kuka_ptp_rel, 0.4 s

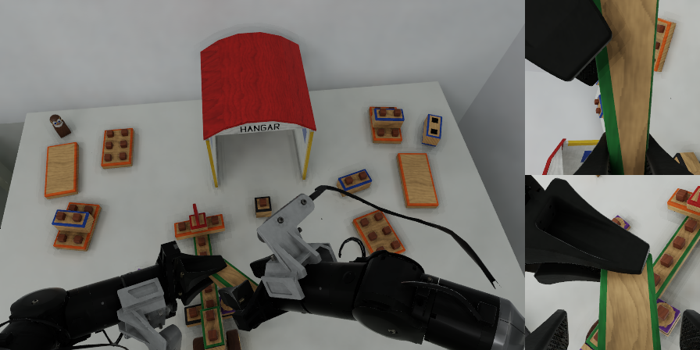R joints 57 77 -59 5 31 23, 187 42 223, 32 63 -71, 61 -71 -36, 60. L joints -6 73 -24 88 -60 30, 223 84 199, 31 -90 -31, -31 21 -93, 15. Camera 31 36 772, 50 -6 -86, -11 -99 0

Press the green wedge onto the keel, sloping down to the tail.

R: PTP_REL {A1 0.04, A2 1.49, A3 0.10, A4 0.23, A5 -1.56, A6 -0.26}
R: GRIP(61.4)
L: GRIP(0.0)
